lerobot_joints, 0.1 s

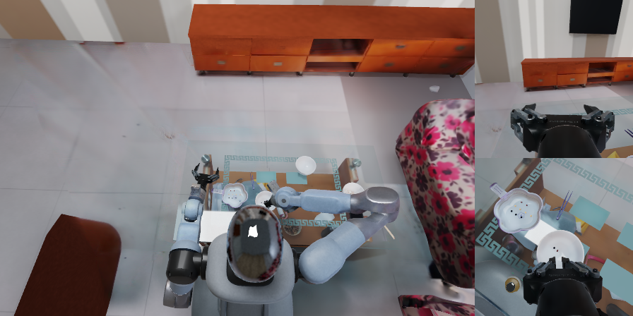R joints 31 37 -88 127 122 -32 49, 355 -116 81, 25 16 -96, 56 -83 1, 14. L joints 74 -80 -31 -116 -9 25 6, 537 205 147, 95 -16 -28, -16 -99 0, 103. Camera -97 42 1384, 48 1 -88, 3 -100 1
{"right_j1.pos": 31.0, "right_j2.pos": 36.9, "right_j3.pos": -88.3, "right_j4.pos": 127.0, "right_j5.pos": 122.1, "right_j6.pos": -31.6, "right_j7.pos": 49.5, "right_grip.pos": 14, "left_j1.pos": 74.1, "left_j2.pos": -79.6, "left_j3.pos": -31.2, "left_j4.pos": -115.6, "left_j5.pos": -9.1, "left_j6.pos": 25.4, "left_j7.pos": 6.0, "left_grip.pos": 100}

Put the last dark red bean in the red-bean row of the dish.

{"right_j1.pos": 29.5, "right_j2.pos": 38.4, "right_j3.pos": -88.4, "right_j4.pos": 125.7, "right_j5.pos": 123.2, "right_j6.pos": -28.4, "right_j7.pos": 50.4, "right_grip.pos": 13, "left_j1.pos": 74.1, "left_j2.pos": -79.6, "left_j3.pos": -31.2, "left_j4.pos": -115.6, "left_j5.pos": -9.1, "left_j6.pos": 25.4, "left_j7.pos": 6.0, "left_grip.pos": 100}
